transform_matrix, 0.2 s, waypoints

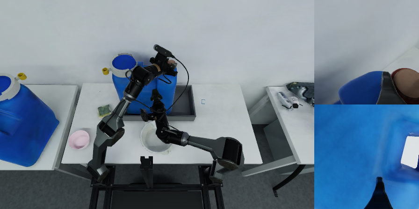R 331 13 309, 98 16 -12, 9 18 98, 54. L 447 -59 418, 72 -57 -39, -63 -78 -1, 42. Camera -129 21 996, 51 -2 -86, 0 -100 2
right matrix: -0.177 0.092 0.980 0.331 0.970 0.182 0.158 0.013 -0.164 0.979 -0.121 0.309; gripper: 0.054
left matrix: 0.299 -0.626 0.721 0.447 -0.253 -0.780 -0.573 -0.059 0.920 -0.011 -0.391 0.418; gripper: 0.042

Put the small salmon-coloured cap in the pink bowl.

right matrix: -0.172 0.084 0.981 0.332 0.971 0.180 0.155 0.013 -0.163 0.980 -0.113 0.309
left matrix: 0.259 -0.623 0.738 0.447 -0.233 -0.782 -0.578 -0.057 0.937 -0.023 -0.348 0.433; gripper: 0.030
